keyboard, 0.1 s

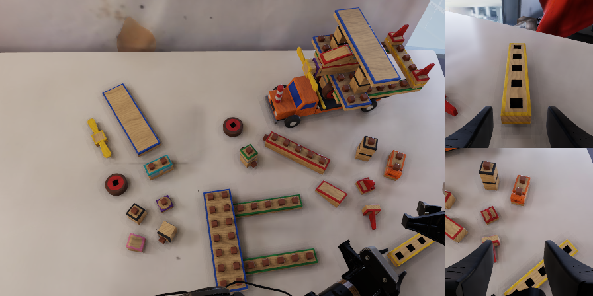R 387 657 230, 9 73 67, 99 0 -14, 44. L 343 796 162, 81 34 47, 50 0 -87, 47. Camera 845, 0 88 48, 100 0 0

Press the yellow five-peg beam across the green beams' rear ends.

R> z2 L> d10 f3 w6 x1
